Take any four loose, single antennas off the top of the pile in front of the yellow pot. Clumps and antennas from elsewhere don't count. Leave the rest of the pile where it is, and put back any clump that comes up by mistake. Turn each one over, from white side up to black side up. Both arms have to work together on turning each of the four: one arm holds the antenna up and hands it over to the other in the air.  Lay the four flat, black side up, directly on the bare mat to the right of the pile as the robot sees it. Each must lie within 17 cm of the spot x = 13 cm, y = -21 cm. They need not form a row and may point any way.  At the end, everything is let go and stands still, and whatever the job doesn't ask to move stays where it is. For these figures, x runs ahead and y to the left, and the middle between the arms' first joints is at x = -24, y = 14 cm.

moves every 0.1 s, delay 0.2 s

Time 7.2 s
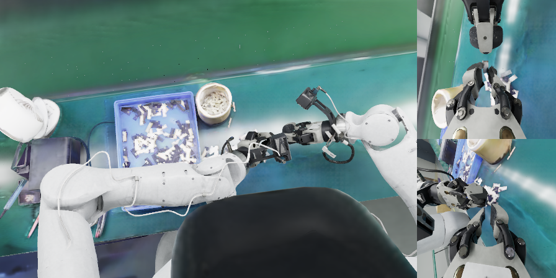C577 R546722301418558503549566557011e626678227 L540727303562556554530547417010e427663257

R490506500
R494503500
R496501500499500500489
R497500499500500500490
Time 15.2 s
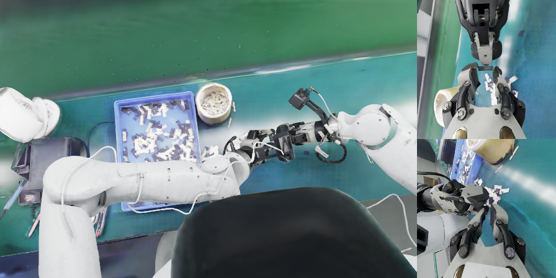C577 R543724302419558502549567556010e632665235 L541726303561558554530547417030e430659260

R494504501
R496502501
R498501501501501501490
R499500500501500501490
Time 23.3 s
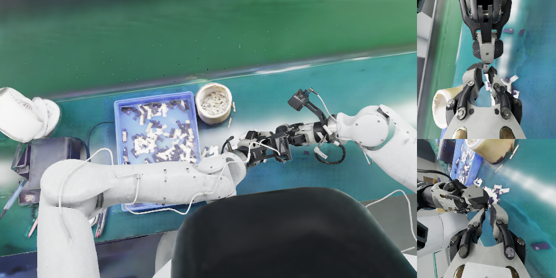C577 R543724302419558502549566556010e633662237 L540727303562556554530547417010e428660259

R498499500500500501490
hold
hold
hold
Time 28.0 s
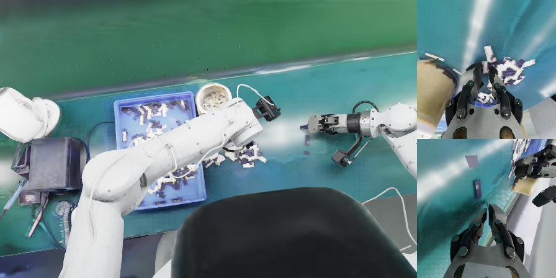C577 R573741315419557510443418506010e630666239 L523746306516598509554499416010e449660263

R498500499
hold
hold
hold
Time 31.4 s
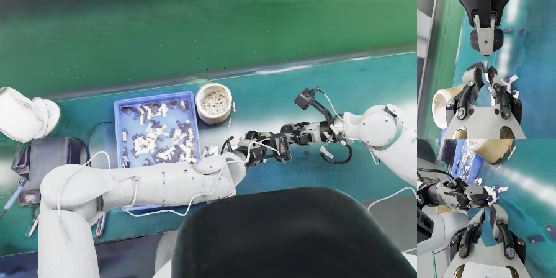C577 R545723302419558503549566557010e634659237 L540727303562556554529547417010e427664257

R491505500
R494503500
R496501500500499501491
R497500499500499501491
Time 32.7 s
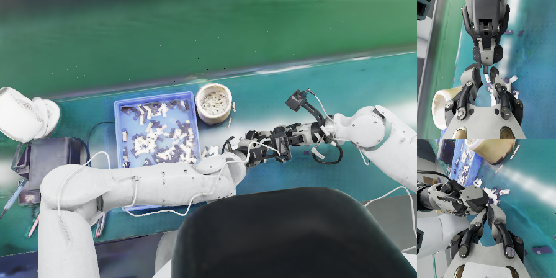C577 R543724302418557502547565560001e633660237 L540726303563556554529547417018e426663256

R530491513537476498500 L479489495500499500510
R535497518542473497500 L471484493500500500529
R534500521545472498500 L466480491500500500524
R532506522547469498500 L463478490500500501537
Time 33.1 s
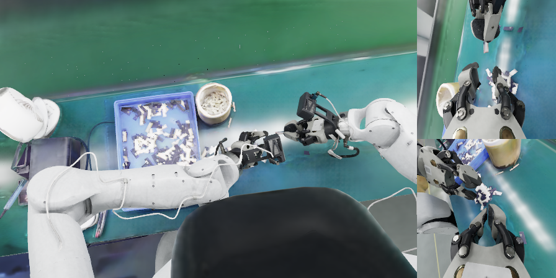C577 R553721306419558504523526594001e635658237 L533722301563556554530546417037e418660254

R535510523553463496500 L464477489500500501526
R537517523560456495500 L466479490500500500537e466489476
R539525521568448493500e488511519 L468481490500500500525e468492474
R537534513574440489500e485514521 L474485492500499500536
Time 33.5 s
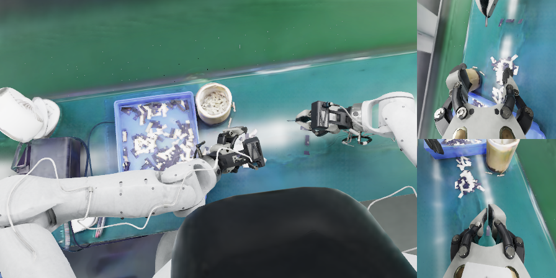C577 R561723317419557514504481598001e634658238 L518713296563556554529547417084e405653248

R534542501577434485500e482519523 L479487494500499500524
R528545488572434483500e482520520 L486491496500500500514
R522548480563439482500e483519517 L490494498
R515541478543455485500e486515512 L495498499
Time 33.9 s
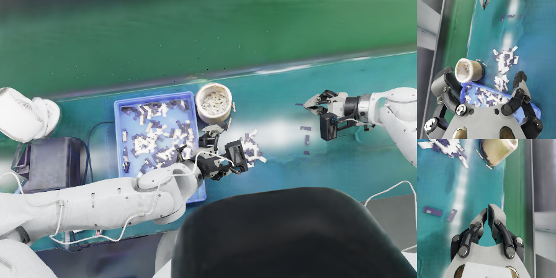C577 R568727328417552522468425558001e631662242 L510708294562556554530547417119e397650241

R510530484526472490500e491510507 L498500500
R503511496507493498500
hold
hold
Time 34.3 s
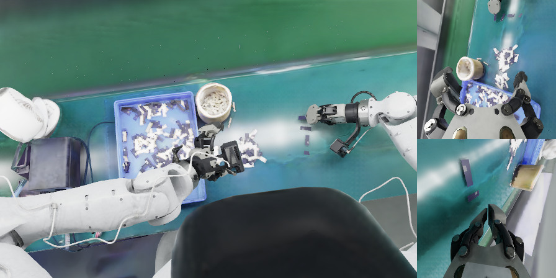C577 R572739322418557510443418506001e627666245 L509707293563556554530547417119e395649240

hold
R500501501
R500504501
R500505501
R500505500
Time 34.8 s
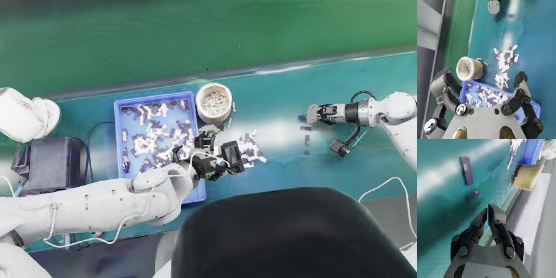C577 R572739322418557510444418506001e627667245 L509707293563556554530547417119e395649240

R500503500
R500502500
R500501500500500499514
R500501499500499499510
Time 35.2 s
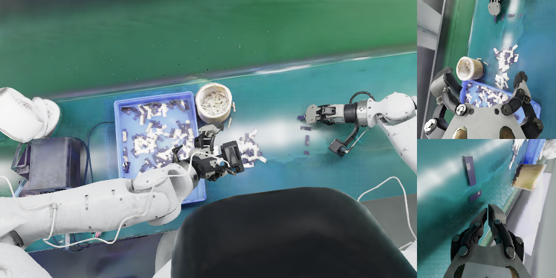C577 R572741322418557510443418506002e626667246 L509707293563556554530547417119e395649240

R500500500500500500506
hold
hold
hold
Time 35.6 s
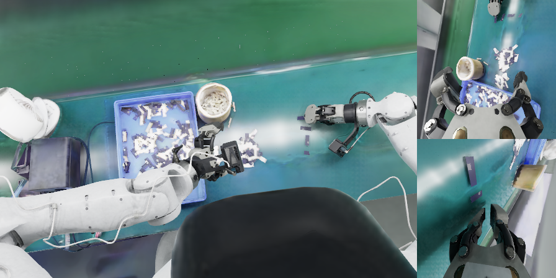C577 R572741322418557510443418506010e626667246 L509707293563556554530547417119e395649240

hold
R503498499
R506496499
R514490499
R520485498
R527478498500500500524
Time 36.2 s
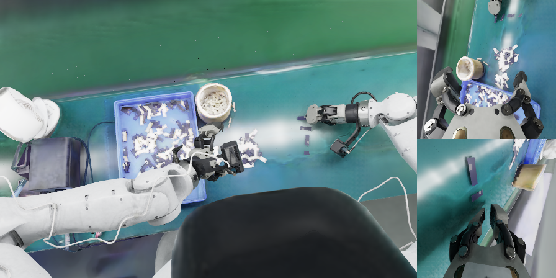C577 R574739322418557510443418506010e628666245 L509707293563556554530547417119e395649240

R529474498500500500524
R530469499501500499540
R529466499501500500528
R524469499501500500539
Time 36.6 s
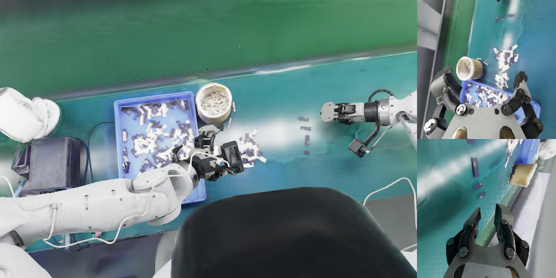C577 R587727320418557509443418506048e632659242 L509707293563556554530547417119e395649240

R520474500501500500527
R513482500500500500516
R509488501
R504494500
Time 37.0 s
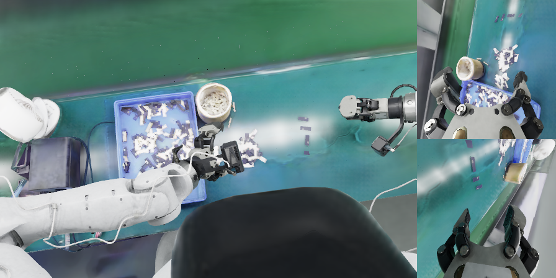C577 R593719320418557509443418506081e635655240 L509707293563556554530547417119e395649240

R502497501
hold
hold
hold
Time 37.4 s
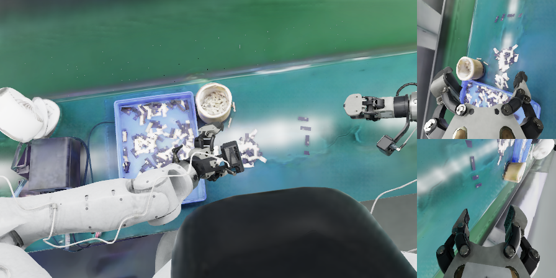C577 R594718320418557509443418506082e635654240 L509707293563556554530547417119e395649240

hold
hold
hold
hold
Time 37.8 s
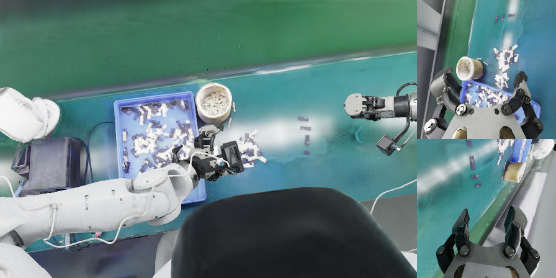C577 R594718320418557510443418506082e635654240 L509707293563556554530547417119e395649240

hold
hold
hold
hold
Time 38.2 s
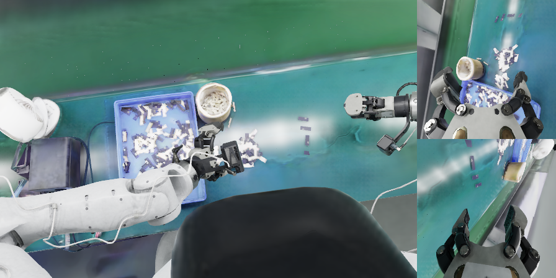C577 R594718320418557510443418506082e635654240 L509707293563556554530547417119e395649240

hold
hold
hold
hold
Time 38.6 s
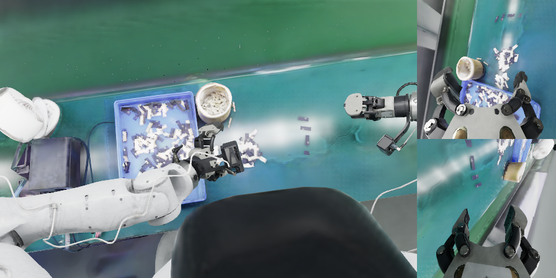C577 R594718320418557510443418506082e635654240 L509707293563556554530547417119e395649240

done
